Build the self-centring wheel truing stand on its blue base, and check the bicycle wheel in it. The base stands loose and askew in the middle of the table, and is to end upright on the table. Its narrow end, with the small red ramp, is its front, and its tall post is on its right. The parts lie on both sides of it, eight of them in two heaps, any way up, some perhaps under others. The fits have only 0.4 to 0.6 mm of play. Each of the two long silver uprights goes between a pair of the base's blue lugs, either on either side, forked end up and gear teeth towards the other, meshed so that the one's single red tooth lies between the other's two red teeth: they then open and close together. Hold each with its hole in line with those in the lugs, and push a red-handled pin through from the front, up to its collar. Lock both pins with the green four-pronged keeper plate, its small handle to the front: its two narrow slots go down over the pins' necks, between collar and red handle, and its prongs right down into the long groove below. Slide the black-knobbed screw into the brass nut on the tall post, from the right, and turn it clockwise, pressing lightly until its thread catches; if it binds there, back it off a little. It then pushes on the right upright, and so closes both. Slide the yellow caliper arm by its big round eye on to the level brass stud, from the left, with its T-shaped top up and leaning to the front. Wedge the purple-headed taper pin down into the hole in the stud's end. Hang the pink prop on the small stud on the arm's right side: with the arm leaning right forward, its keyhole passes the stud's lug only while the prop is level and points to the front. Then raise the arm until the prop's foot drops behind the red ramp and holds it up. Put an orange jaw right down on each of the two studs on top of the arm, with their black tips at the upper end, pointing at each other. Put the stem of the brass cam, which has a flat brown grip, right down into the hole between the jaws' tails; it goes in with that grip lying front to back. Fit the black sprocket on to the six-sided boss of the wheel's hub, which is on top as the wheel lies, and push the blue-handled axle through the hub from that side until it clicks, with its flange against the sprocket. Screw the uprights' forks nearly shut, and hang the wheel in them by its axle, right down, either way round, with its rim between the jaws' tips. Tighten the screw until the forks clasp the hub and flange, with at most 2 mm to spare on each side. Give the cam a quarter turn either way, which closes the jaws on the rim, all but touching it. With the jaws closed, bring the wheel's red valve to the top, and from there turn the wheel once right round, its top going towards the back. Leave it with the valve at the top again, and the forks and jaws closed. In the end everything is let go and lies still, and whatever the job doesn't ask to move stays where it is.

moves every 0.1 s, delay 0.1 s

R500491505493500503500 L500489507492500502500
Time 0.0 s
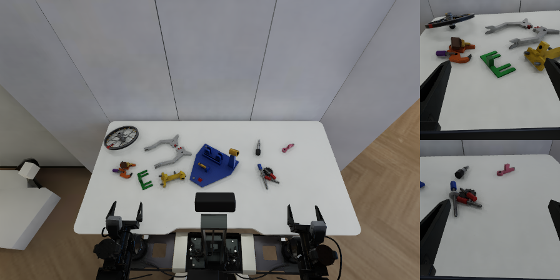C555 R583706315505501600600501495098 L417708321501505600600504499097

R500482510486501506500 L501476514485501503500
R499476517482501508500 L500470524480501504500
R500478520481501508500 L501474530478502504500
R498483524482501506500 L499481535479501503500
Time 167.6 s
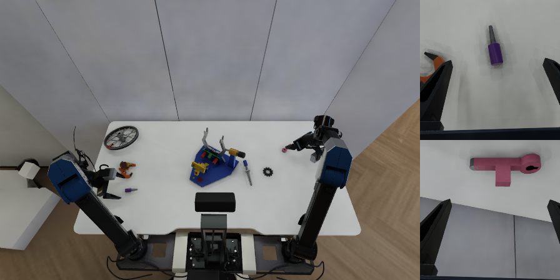C555 R599725399472584546415500448096 L399728345564576503506499400094

L504506501501495500460
L506508500500495500460
L506508500500495500467
L506509500500495500479
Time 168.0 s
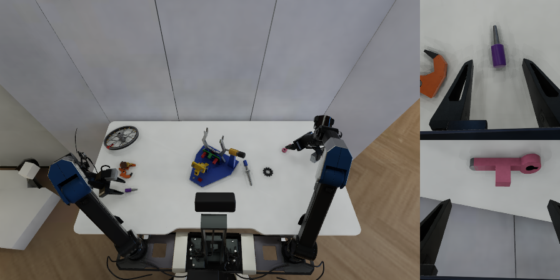C555 R599725399472584546415500448096 L400731346564577508513500401040

L506509499501495500491
L506509499501496500500
L506509499500496500500
L507511500
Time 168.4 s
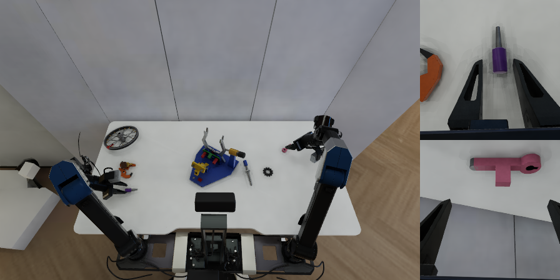C555 R599725399472584546415500448096 L402734345563577512519500402032

L507513500
L505508500
L503503499
L501501500500500500467
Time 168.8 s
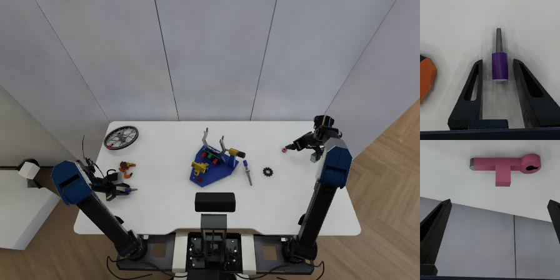C555 R599725399472584546415500448096 L403737345562577513520501402032

L501501500500500500467
L501500500500500500480
L501500500500500499486
L501500500500500500486
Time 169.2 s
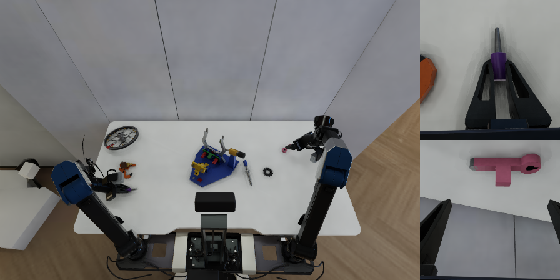C555 R599725399472584546415500448096 L403737346563577514520501402014

L501500500500500500486
L500495500
L500490500
L500484500
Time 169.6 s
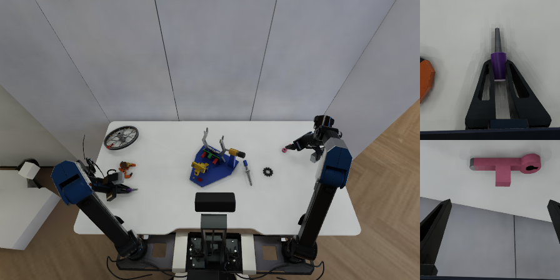C555 R599725399472584546415500448096 L404736345563576512520499402014

L499480501
L499475501
L499473501
L499482501
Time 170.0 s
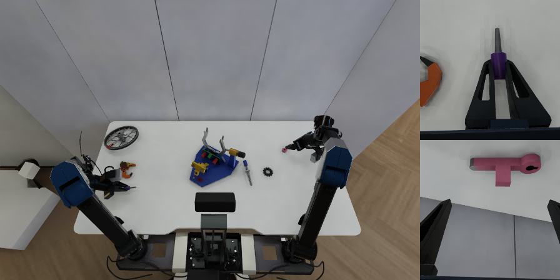C555 R599725399472584546415500448096 L404728345564576512520499402014

L498492502
L499498501
hold
hold
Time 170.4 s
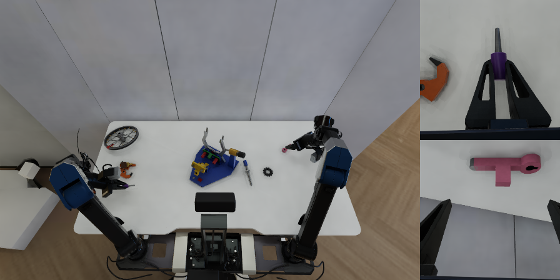C555 R599725399472584546415500448096 L404726345563577513520500402014

hold
L502500507495494499490
L505500514489488498490
L508499518488487498490
L510499518488488497490
L511499518488488497490
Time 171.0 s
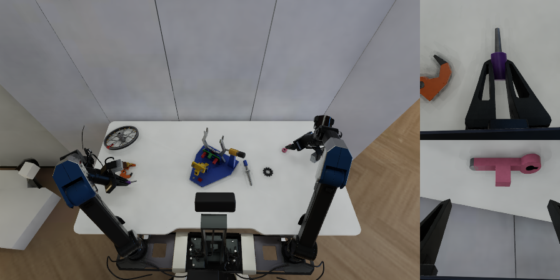C555 R599725399472584546415500448096 L406725351562577512538483409014

L511499517487487497490
L512499517487487498490
L512499517488488498490
L514499518488488498490
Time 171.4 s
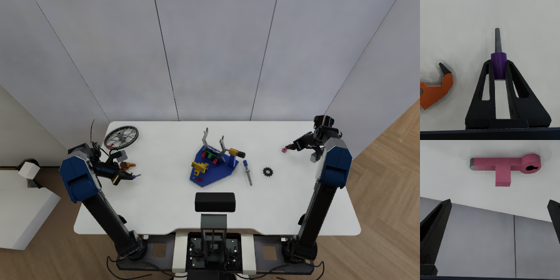C555 R599725399472584546415500448096 L411724357562578509554465424014

L514499517488487497490
L516499517488488497490
L516499516488488498490
L517499516487488498490
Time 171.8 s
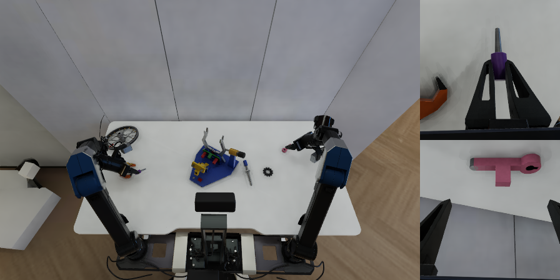C555 R599725399472584546415500448096 L416724362563577507567451444014

L518498515487487498490
L518498514488487498490
L519498514488488498490
L520498514488488498490
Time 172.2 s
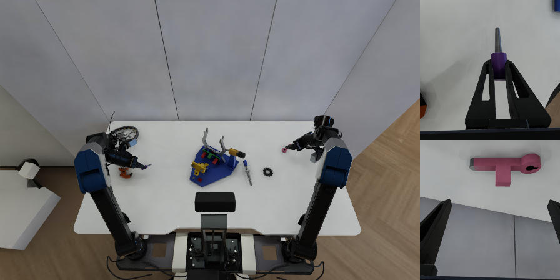C555 R599725399472584546415500448096 L423723368564577505574441469014

L521498513487488497490
L522498512487488498490
L522499512487488498490
L523499511487488498490
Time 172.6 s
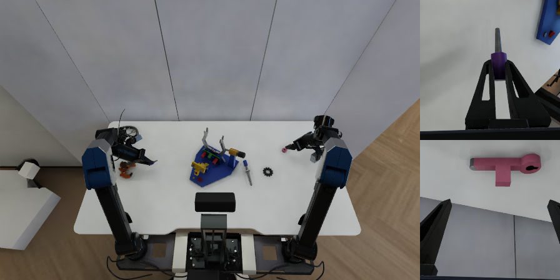C555 R599725399472584546415500448096 L431722372565576502576435496014

L523498510487488498490
L524498509487488498490
L525498509487488498490
L526498508486489499490
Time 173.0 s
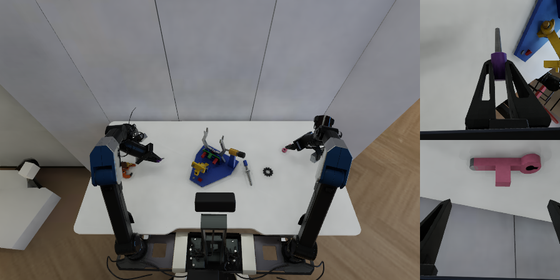C555 R599725399472584546415500448096 L439721375566575500574436521014

L526498507486489499490
L526498506486489499490
L526498505486489499490
L527498504486489499490
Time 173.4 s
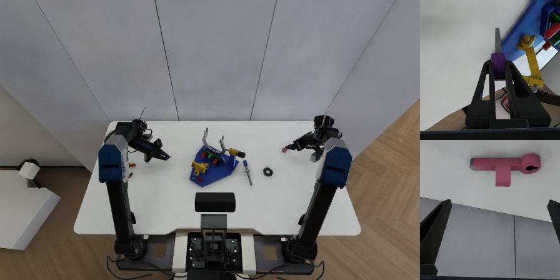C555 R599725399472584546415500448096 L450720377567574497566443549014

L528499502486489499490
L528498502486489499490
L529498502486489499490
L529498501486489499490
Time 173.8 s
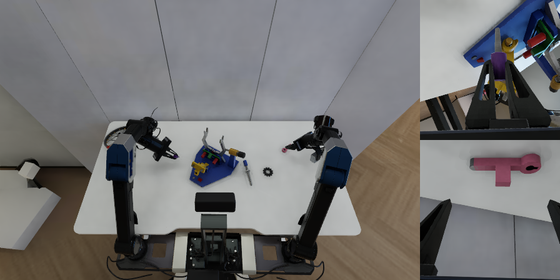C555 R599725399472584546415500448096 L460718378568573493555456571014

L529498499486489499490
L529497498485490500490
L529497498485490500490
L529498497485490500490
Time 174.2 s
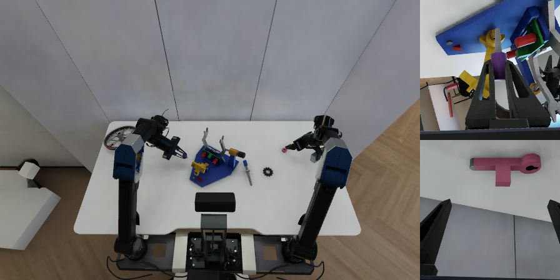C555 R599725399472584546415500448096 L471717377569571489541473587014

L526499496487491500490
L518499497491495500490
L515500497493496500490
L514501498492494501490
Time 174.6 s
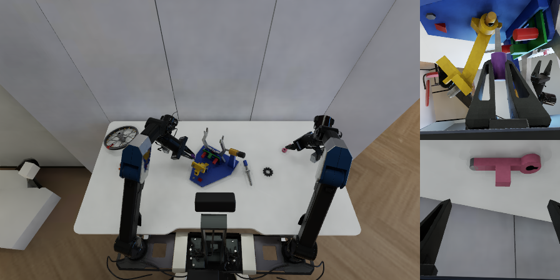C555 R599725399472584546415500448096 L479716376570570486531488594014

L514501497493495500490
L511500498495497500490
L506500499497498500490
L505503499
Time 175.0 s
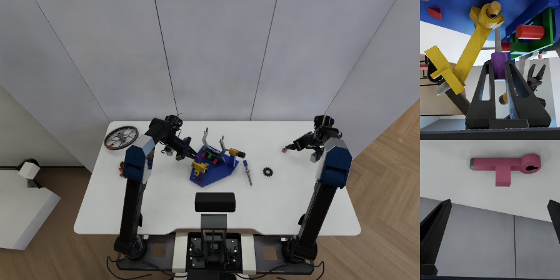C555 R599725399472584546415500448096 L483716375570570485526495596014

L505505499498499500490
L505506498496498500490
L505506498496498500490
L504506498
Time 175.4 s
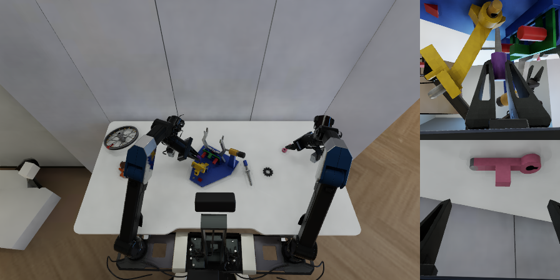C555 R599725399472584546415500448096 L485718375570569484524498597014

L502503499
hold
hold
hold
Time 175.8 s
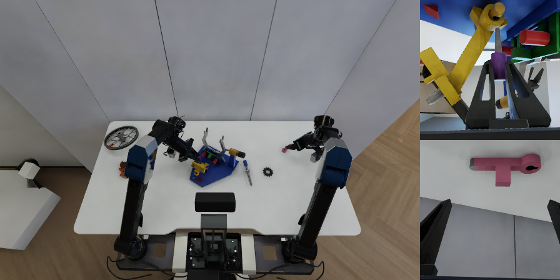C555 R599725399472584546415500448096 L485719374570569484524499597014

L499502500499499500490
L497504501
L498504501
L499504501
L499504501
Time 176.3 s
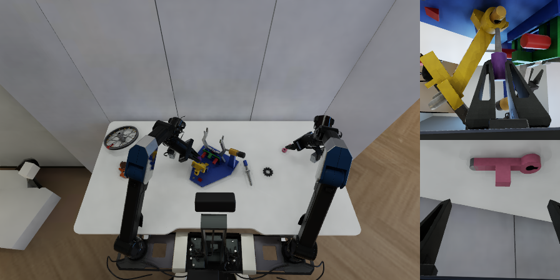C555 R599725399472584546415500448096 L485720374571569484523499597014

L499505501
L499508500
L499510500
L500500500500500500490
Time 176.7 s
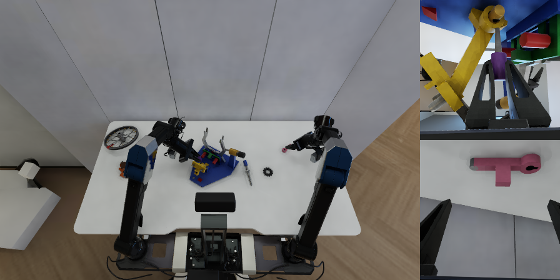C555 R599725399472584546415500448096 L486720375572568484524497597014

L500500500
hold
hold
hold
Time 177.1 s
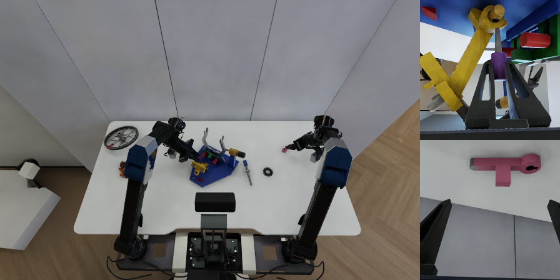C555 R599725399472584546415500448096 L486720374572568484523498597014

hold
L500500500
L500498500
L497500500500500501490
L495503500500499503490
L496504500
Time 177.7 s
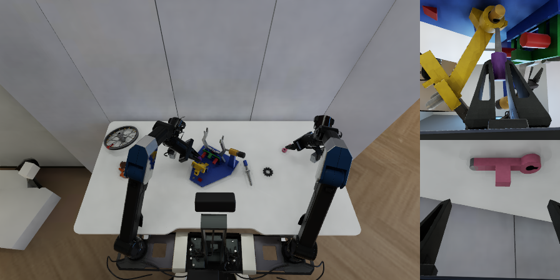C555 R599725399472584546415500448096 L485720375571569484523499597014

L498504500
L499503500
L500503501
L500505501
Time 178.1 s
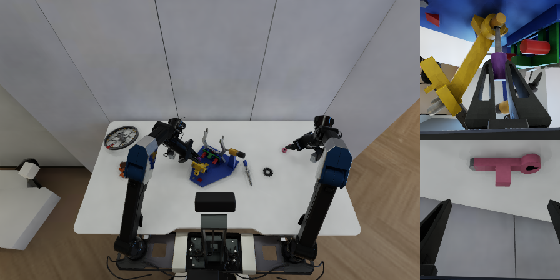C555 R599725399472584546415500448096 L485721374570570484523499597014

L500507500
L500505500
hold
hold
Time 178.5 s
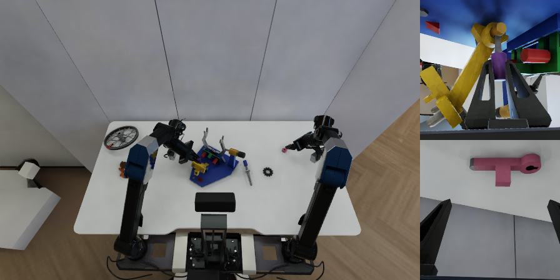C555 R599725399472584546415500448096 L485723374570570484523499597014

hold
hold
hold
L500499501499501500490
L500502501
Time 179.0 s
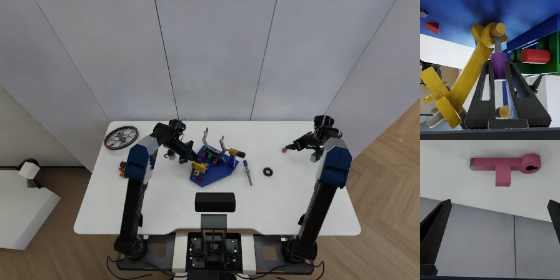C555 R599725399472584546415500448096 L485723374570570484523500597014

L500506501
L500508500
L500508501
L500509501
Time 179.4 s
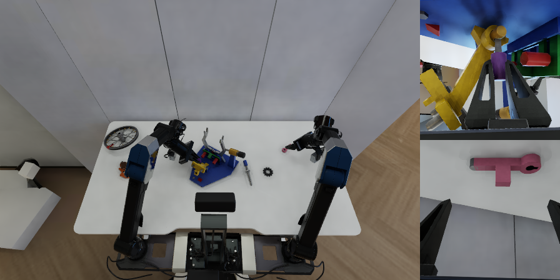C555 R599725399472584546415500448096 L485724374570570484523500597014

L500510501
L500513501
L500516501
L500517501
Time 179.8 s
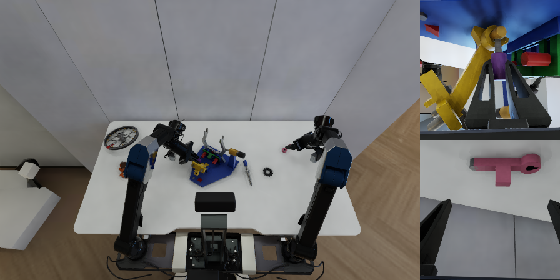C555 R599725399472584546415500448096 L485724374571569484523499597014

L500500500500500500490
L500500500
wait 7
L500501500500500500514
L500501500500500500512
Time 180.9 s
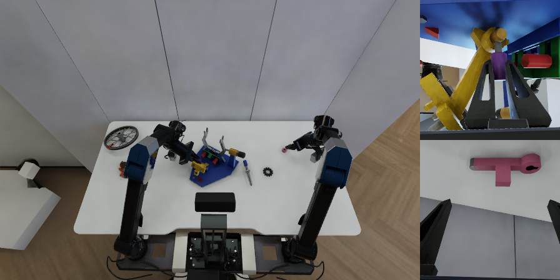C555 R599725399472584546415500448096 L485725374571569484523499597015

L500501500500500500510
hold
L500498500
L500498500
L495493501
L491489502
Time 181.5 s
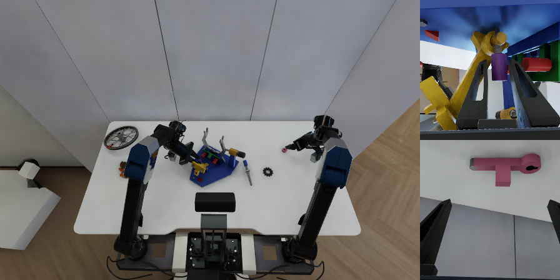C555 R599725399472584546415500448096 L485726374570569483524500597024

L485483505
L480481507
L485487506
L493494504
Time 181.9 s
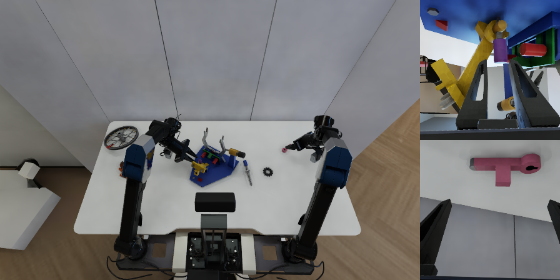C555 R599725399472584546415500448096 L479720375570569484523499597024

L499498501
hold
hold
hold
R498504501500499500460 L492496500506504504540
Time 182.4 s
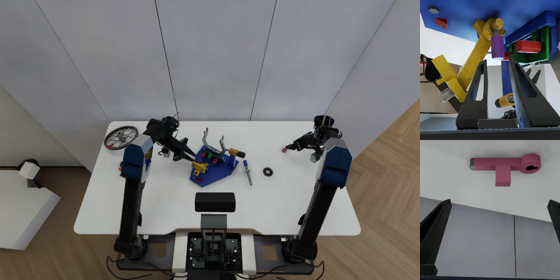C555 R599725399472584546415500448096 L479719376570569484523499597024

R496508502501499501460 L484492499512508508540
R495511502501499501460 L480490499514509511540
R495513501500499501468 L479488499514509511540
R495512501500499501480 L479487498514509510529
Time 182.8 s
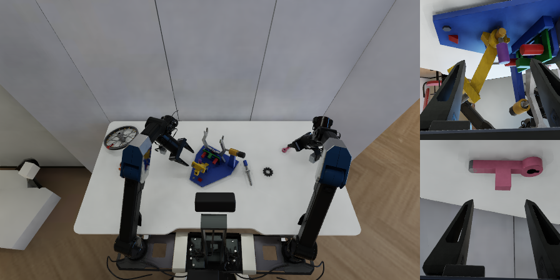C555 R598728400471583547415501447040 L472718375559580487537488592082

R495512502499499500493 L479488498514509510514
R495513502 L479489498514509511500
R496514502 L479489497513509511500
R497515502 L480489497513509511500
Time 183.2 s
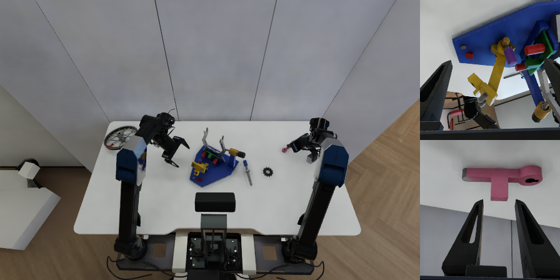C555 R597731401471583547416501446033 L464715375545589496552477582095

R498516502 L480489497514510511500
R498511501 L480488497514510510500
R499506500 L480488496514509510500
R500502500500500500468 L480488497514509510500
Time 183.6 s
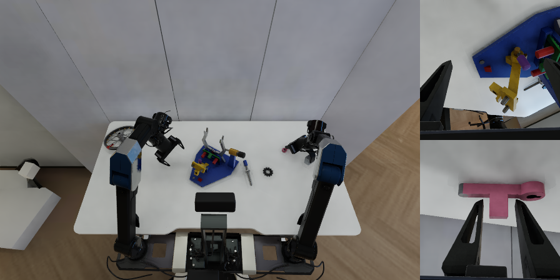C555 R596735402470583547416501446033 L457712374532595507567472568095

R500501500500500500468 L479487497514510511500
R500496500500500500481 L479487497515509511500
R500491499500500500485 L479488496515509510500
R500484500500500500485 L479488495514509510500
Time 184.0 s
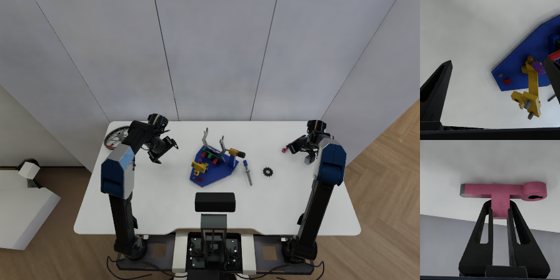C555 R596735401470584546416500446016 L449709374520596522581471552095

R500478501501500500485 L479487496514509510500
R501473502 L479487497515509510500
R501471501 L478488496515509511500
R501480501 L478488496515509511500
